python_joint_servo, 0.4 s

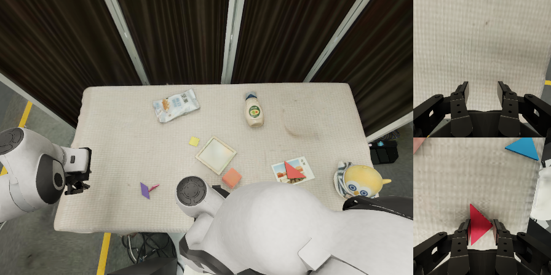R joints 31 14 10 -156 -13 169 95, 279 26 20, 0 0 -100, -100 -8 0, 31. L joints 12 -5 11 -158 2 153 59, 361 400 111, 0 0 -100, -99 -11 0, 42. Camera 183 -17 866, 40 2 -92, 1 -100 -1
right.servo_j([0.546, 0.252, 0.177, -2.715, -0.233, 2.956, 1.653])
right.gripper.move(0.031)
left.servo_j([0.207, -0.079, 0.199, -2.757, 0.039, 2.679, 1.036])
left.gripper.move(0.042)

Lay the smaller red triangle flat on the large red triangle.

right.servo_j([0.478, 0.169, 0.244, -2.743, -0.170, 2.902, 1.532])
right.gripper.move(0.000)
